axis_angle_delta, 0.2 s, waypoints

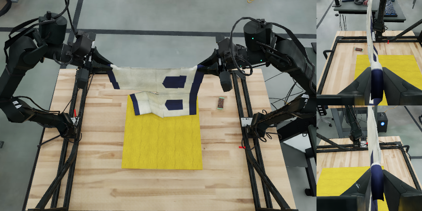R 89 -126 472, 3 90 -44, 100 -4 -1, 12. L 94 180 476, -2 -89 -45, -100 2 1, 12. Camera -306 15 1041, 41 0 -91, 0 -100 0

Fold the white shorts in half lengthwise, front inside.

right position: 0.4 0.0 0.2; rotation: 0.24 0.96 0.13 0.4; gripper: 0.0
left position: 0.4 0.0 0.2; rotation: 0.66 -0.62 -0.43 0.7; gripper: 0.0
